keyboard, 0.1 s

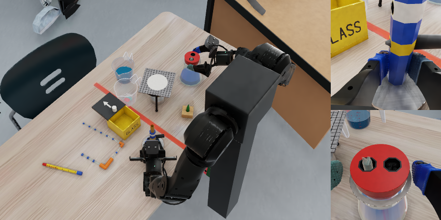R 117 1083 982, -90 35 25, 27 1 96, 81. L -39 1171 657, -2 20 98, 100 0 2, 22. Camera 1206, 1 83 56, 100 -1 0

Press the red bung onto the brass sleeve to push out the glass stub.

R> r1 L> r1 x22
